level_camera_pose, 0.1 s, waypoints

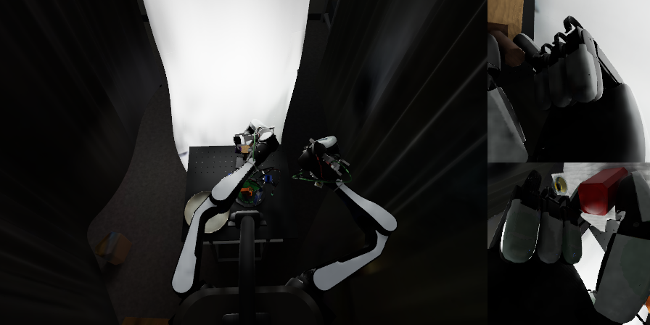R 349 943 592, 4 100 -4, -44 -2 -90, 26, tips 39 97 69, 43 48 76, 23 76 1, 39 72 -12, 53 71 -25. L 45 1006 734, 1 99 -13, 4 13 99, 17, tips 33 -94 75, 36 -54 81, 15 -76 10, 30 -76 -4, 44 -76 -15. Camera 1157, 1 84 54, 100 -1 0
R587736398504600496456498410026t500500500i500500500m500500500r500500500l500500500 L511752434501599487504513599017t500500500i500500500m500500500r500500500l500500500

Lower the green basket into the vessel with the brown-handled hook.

R587736398504600496456498410000t501500500 L511752434501599486504514599030t500498501i500501500
